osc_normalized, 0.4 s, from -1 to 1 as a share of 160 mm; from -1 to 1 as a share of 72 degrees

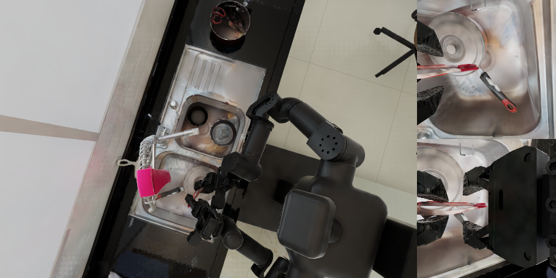R 367 76 257, 40 48 -78, 91 -13 39, 21. L 375 116 249, 37 -19 -91, 91 -13 39, 50. Camera 374 -100 1532, 2 -5 -100, -95 -30 0

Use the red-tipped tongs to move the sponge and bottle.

[-0.011, -0.051, 0.004, 0.004, 0.008, 0.001, 0.22, -0.053, 0.224, 0.144, 0.061, -0.045, -0.149, -0.05]
